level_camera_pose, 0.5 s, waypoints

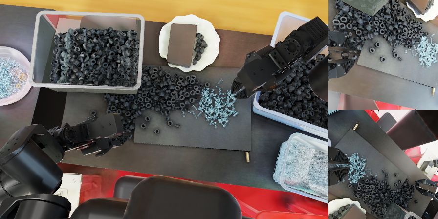R 186 815 184, -35 91 -24, -57 0 82, 5. L -122 939 88, 49 86 13, 25 0 -97, 15. Camera 1007, 0 99 17, 100 0 0
R547704296465591476443500582005 L469735272549586513525500403015

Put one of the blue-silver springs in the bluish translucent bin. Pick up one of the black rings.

R581706309461591484463500593000 L469735272549586513525500403008
